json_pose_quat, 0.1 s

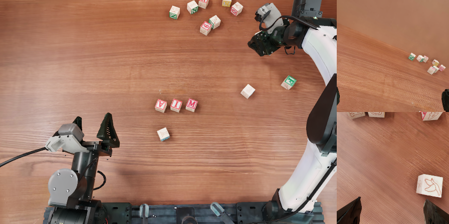R 527 -250 90, 49 30 -82, 56 -83 3, 60. L 240 227 177, 99 -7 -9, -3 -92 39, 91. Camera 64 30 783, 30 1 -95, -1 -100 -2
{"right": {"position": [0.527, -0.250, 0.090], "rotation": [0.073, -0.911, -0.286, -0.290], "gripper": 0.060}, "left": {"position": [0.240, 0.227, 0.177], "rotation": [0.158, 0.727, 0.120, 0.657], "gripper": 0.091}}

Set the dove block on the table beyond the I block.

{"right": {"position": [0.557, -0.284, 0.072], "rotation": [0.067, -0.930, -0.218, -0.290]}, "left": {"rotation": [0.159, 0.727, 0.120, 0.658]}}
